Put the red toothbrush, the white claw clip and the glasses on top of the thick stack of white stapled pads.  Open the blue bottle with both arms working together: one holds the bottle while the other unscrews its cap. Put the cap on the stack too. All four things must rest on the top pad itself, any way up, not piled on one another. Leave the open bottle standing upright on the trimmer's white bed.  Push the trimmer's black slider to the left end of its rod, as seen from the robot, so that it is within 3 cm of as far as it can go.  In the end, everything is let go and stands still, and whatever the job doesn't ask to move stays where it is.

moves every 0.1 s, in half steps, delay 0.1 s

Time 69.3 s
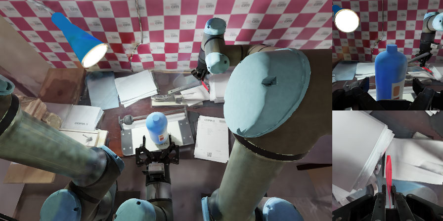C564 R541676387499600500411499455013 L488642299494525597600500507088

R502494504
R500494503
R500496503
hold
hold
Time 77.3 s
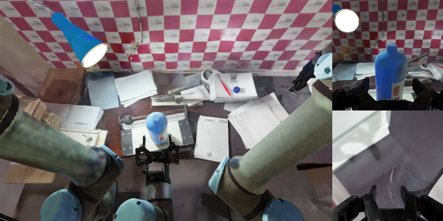C564 R659678373500600500442500418054 L488642299494525597600500507088

R498526499
R498526499
R500516497500500500460
R500508497500500500460
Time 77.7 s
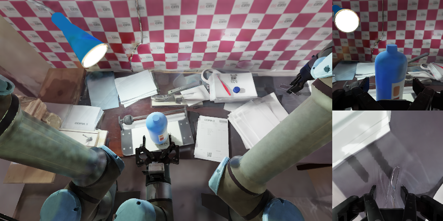C564 R659682373500600500442500418052 L488642299494525597600500507088

R498502499500500500460
R498500499500500500465
R498500499500500500466
R498500499500500500466
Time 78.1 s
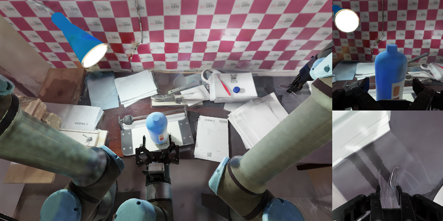C564 R659682373500600501442500418033 L488642299494525597600500507088

R498500499499500502466
hold
R498490499
R500482500
R502472501
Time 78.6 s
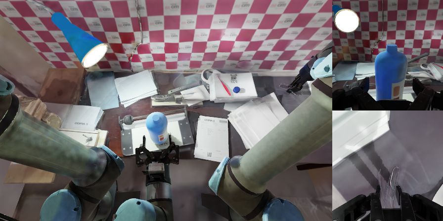C564 R658682373499600500442499418033 L488642299494525597600500507088

R503466503
R503466503
R502466501
R502468501
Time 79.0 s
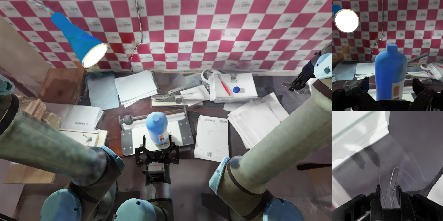C564 R658677373499600500442499418033 L488642299494525597600500507088

R502468501
R502478501
R502486501
R502494501
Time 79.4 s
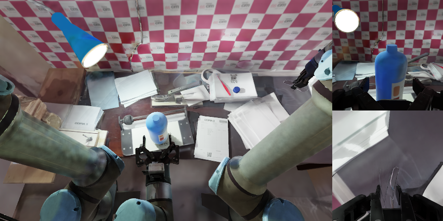C564 R658673373499600500442499418033 L488642299494525597600500507088

R502494501
R502496501
hold
hold
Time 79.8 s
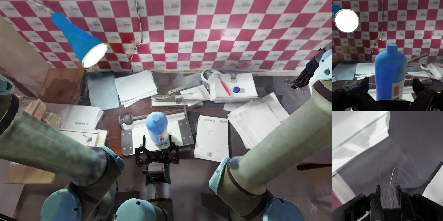C564 R658672373500600500442500419033 L488642299494525597600500507088

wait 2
R497500500501502498490
R486498504501508498490
R468496507501516498490
R448492511500522500490
R434490512500528500490
R424488514501532498490
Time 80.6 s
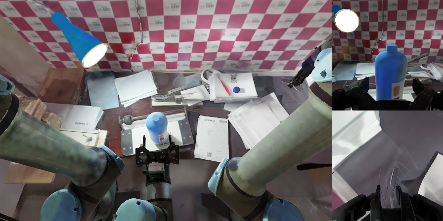C564 R651671375500600501432501427033 L488642299494525597600500507088

R413488512501538498490
R406488511501542498490
R400488509503544500490
R398486508504546498490
